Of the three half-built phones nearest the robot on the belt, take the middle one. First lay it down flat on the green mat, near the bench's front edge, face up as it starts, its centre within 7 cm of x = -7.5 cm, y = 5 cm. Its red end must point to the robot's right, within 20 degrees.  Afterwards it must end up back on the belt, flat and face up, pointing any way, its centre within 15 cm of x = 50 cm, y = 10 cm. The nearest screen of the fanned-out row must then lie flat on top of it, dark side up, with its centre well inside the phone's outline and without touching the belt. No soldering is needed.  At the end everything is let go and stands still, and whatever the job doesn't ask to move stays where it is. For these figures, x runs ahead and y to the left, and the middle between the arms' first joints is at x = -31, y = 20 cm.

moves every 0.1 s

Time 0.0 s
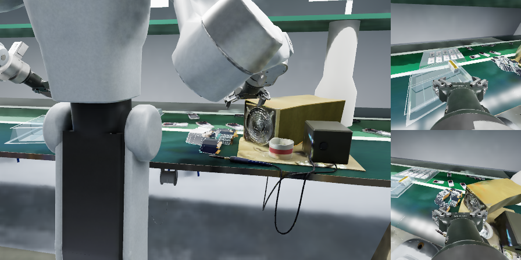C515 R540540477494560580600497509102e510498336 L375537510536555575590499457102e346492363

R496503506496494498500
R491505513492488496500
R485507524486480491500
R481510531483474488500e660419556
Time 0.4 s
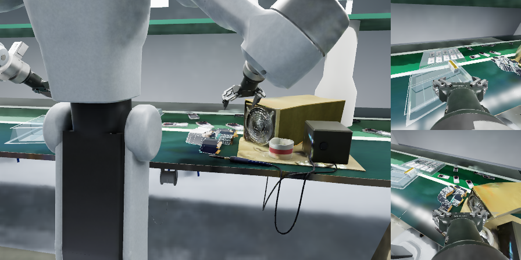C515 R536542484485571569596493528102e536490345 L375537510536555575590499457102e346492363

R478515532481470484500
R478520530480469481500e627384630
R477520533481468478500e586398648
R477518537484467476500e545402663
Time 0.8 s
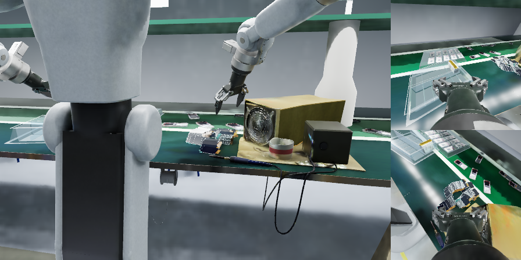C515 R527548496481588543574484565102e579452388 L375537510536555575590499457102e346492363

R480515538488469476500e507411655
R487512537491470475500
R488512539494470477500
R486513539495469479500
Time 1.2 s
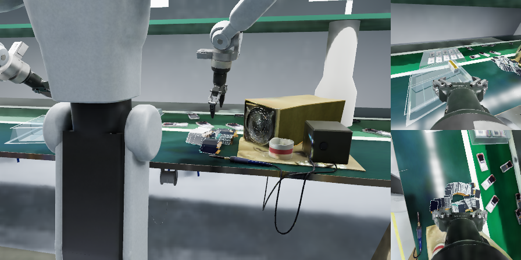C515 R520553511497596527532475591102e572425440 L375537510536555575590499457102e346492363

R488512541497469481500e439463585
R489511542499469482500e433467573
R496510542501468482500
R496510542501468484500
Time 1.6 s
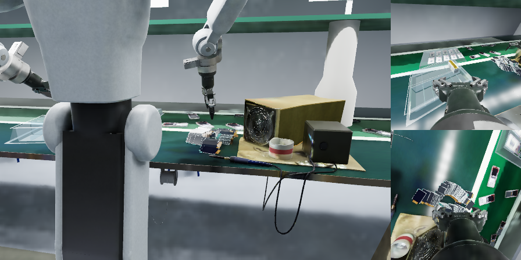C515 R515557527508596528481474595102e549415467 L375537510536555575590499457102e346492363

R498511540501468486500
R499510541502467487500
R502509540502467487500
R502508539503467488500
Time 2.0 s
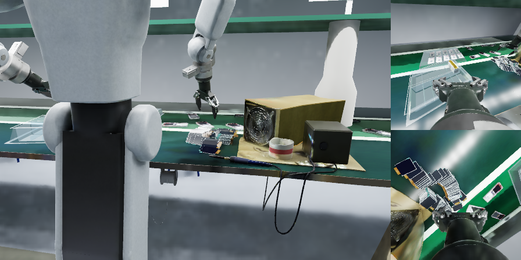C515 R513561544510593535435479573102e534415478 L375537510536555575590499457102e346492363

R504507540503467489500e491513511
R506508538502467490500e500518508
R505508539503468491500
R505507540505468491500
